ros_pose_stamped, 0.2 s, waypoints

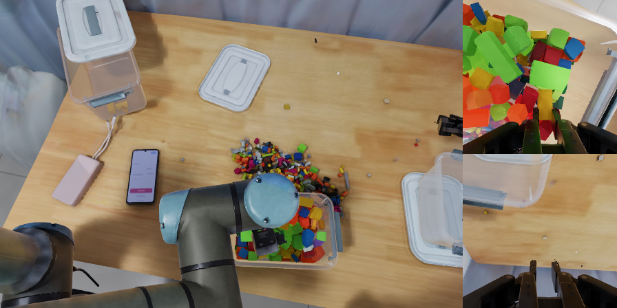R 594 -431 202, 70 10 -70, -14 99 0, 22. L 323 0 104, 17 10 -98, -42 91 2, 19. Camera 151 3 804, 41 8 -91, 17 -98 0
right_pose: {position: {x: 0.5936, y: -0.4315, z: 0.2016}, orientation: {x: -0.065, y: 0.921, z: 0.027, w: 0.384}}
right_gripper: {position: 0.0221}
left_pose: {position: {x: 0.3228, y: -0.0001, z: 0.1043}, orientation: {x: -0.214, y: 0.972, z: 0.030, w: 0.092}}
left_gripper: {position: 0.0187}

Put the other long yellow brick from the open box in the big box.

right_pose: {position: {x: 0.5934, y: -0.4316, z: 0.2016}, orientation: {x: -0.064, y: 0.921, z: 0.027, w: 0.384}}
right_gripper: {position: 0.0224}
left_pose: {position: {x: 0.3251, y: 0.0002, z: 0.1276}, orientation: {x: -0.217, y: 0.971, z: 0.030, w: 0.092}}
left_gripper: {position: 0.0003}
